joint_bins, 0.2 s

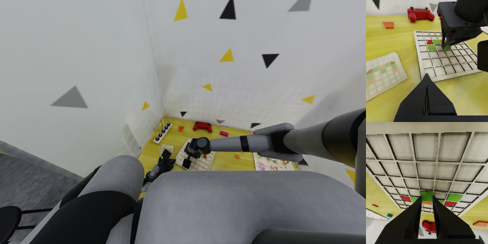R joints -39 24 -87 -96 -61 20 -77, 381 -21 24, 14 -23 -96, 50 86 -13, 23. L joints 33 63 -18 -123 24 -2 -12, 339 115 21, 59 -64 -49, -67 -73 14, 0. Torso joints 678. Base. Camera 63 61 664, 69 0 -72, 0 -100 0

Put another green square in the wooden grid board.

128 127 128 128 128 128 128 109 128 128 128 128 128 128 128 0 128 128 128 128
